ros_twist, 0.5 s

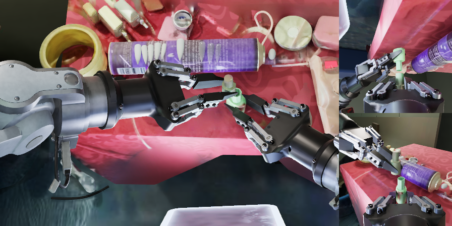R 589 -20 15, 62 67 -40, 73 -68 0, 22. L 583 -10 78, 30 -84 -45, 94 33 0, 18. Camera 299 2 704, 37 10 -93, 4 -99 -10

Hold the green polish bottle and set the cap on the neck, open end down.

right_twist: {linear: {x: 0.000, y: 0.000, z: 0.000}, angular: {x: 0.00, y: 0.00, z: 0.00}}
right_gripper: {position: 0.000}
left_twist: {linear: {x: 0.008, y: -0.019, z: -0.005}, angular: {x: 0.00, y: 0.00, z: 0.00}}
left_gripper: {position: 0.000}
